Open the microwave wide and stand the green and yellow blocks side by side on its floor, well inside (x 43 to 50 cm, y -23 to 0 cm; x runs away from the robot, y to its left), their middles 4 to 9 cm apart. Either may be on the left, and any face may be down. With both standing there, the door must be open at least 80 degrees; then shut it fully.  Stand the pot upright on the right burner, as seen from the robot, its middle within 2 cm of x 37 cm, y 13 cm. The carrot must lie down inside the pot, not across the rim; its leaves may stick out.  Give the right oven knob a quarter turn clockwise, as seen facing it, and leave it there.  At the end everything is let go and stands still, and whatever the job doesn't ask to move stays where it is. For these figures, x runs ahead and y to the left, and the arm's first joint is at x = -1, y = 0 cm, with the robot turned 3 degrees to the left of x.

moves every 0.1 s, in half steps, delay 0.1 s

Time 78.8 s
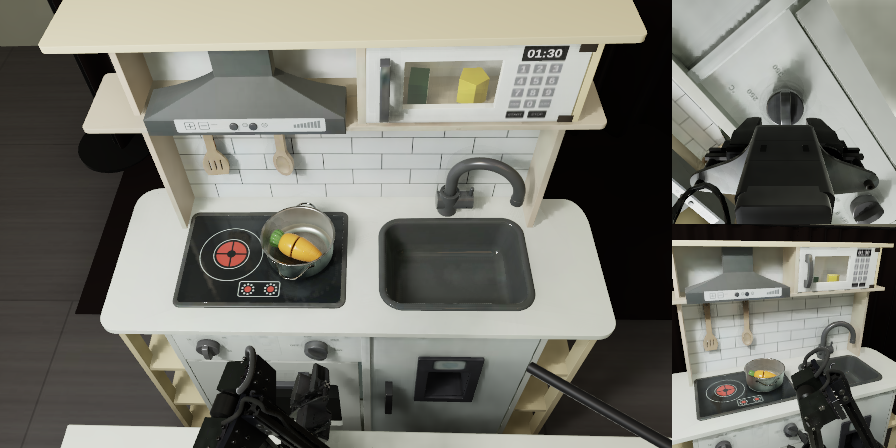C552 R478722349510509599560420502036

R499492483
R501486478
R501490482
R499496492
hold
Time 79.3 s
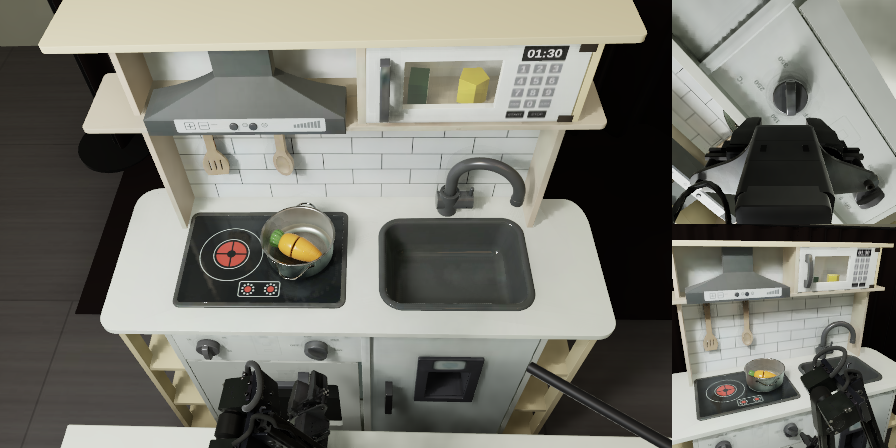C552 R477720346509509599561421502036

R504500498
R505502498
R505502498
R504502498
R505502498
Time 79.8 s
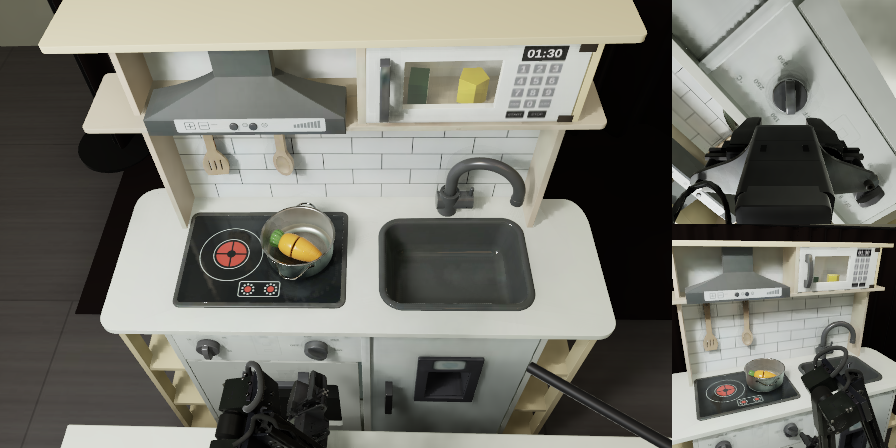C552 R477720346508509599562421502036

R505502498
R505502498
R505502498
R504502498
R505502498
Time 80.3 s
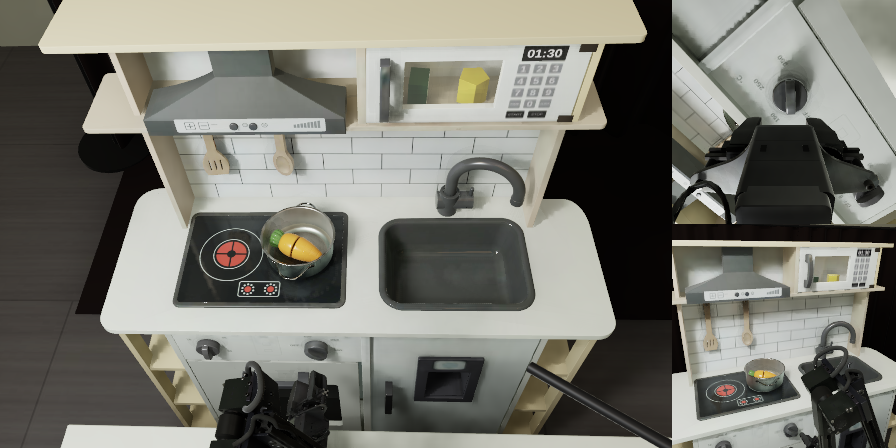C552 R477720346508509599562421502036

R505502498
R505500498
R505500498
R504502498
R504502498
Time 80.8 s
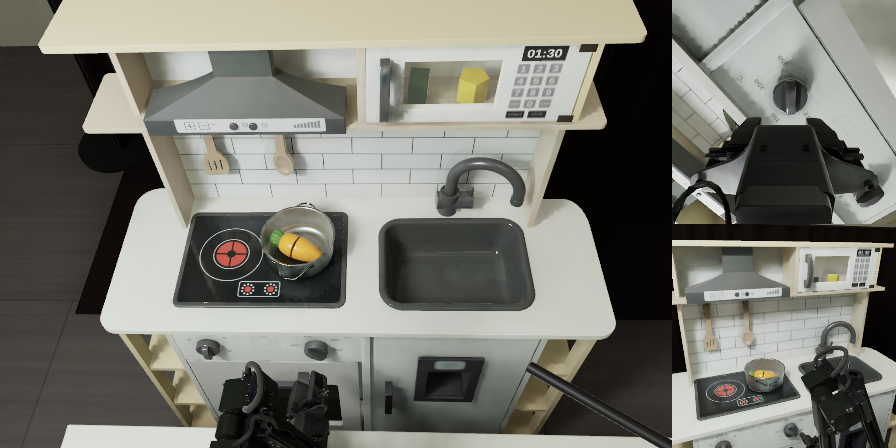C552 R477720346509509599562421502036

R504500498
R505502498
R505502498
hold
R504502498
done
